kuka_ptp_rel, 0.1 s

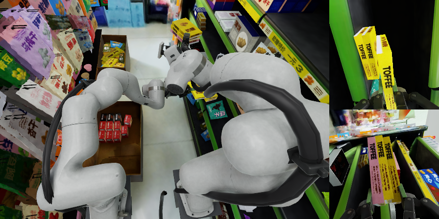R joints 13 -18 -7 -143 -140 137 57, 611 -230 908, 94 -34 0, 0 0 100, 48. L joints 5 71 -47 -87 -77 140 60, 571 -333 541, 0 -100 -10, 2 -10 100, 18. Camera -103 11 1383, 53 -13 -84, -14 -99 6

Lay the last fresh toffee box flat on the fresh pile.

R: GRIP(10.2)
L: PTP_REL {A1 -1.02, A2 1.69, A3 -0.46, A4 2.13, A5 -0.40, A6 -0.50, A7 0.79}
L: GRIP(0.4)
